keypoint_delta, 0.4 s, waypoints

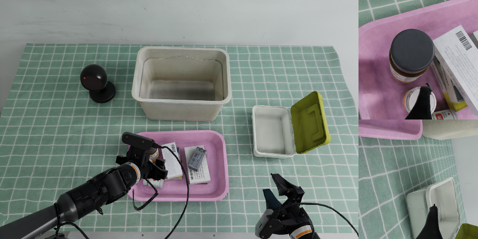R 253 711 169, -24 37 90, 18 -89 42, 58. L -80 723 245, 31 80 52, 93 -13 -35, 58. Camera 862, 0 89 46, 100 0 0

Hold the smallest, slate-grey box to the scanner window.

R487479509521506501442514479 L613493531475523485485506490
